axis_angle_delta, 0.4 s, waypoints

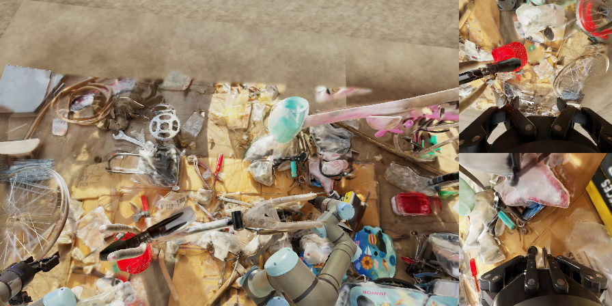R 473 -622 102, 41 18 -90, -77 -46 -44, 18. L 381 513 568, 45 -3 -89, 3 100 -2, 87. Camera 235 -127 1615, 37 -7 -93, -19 -98 0

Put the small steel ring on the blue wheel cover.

right position: 8.5 0.6 -1.2; rotation: -0.56 -0.21 0.80 29.7
left position: 0.0 0.0 0.0
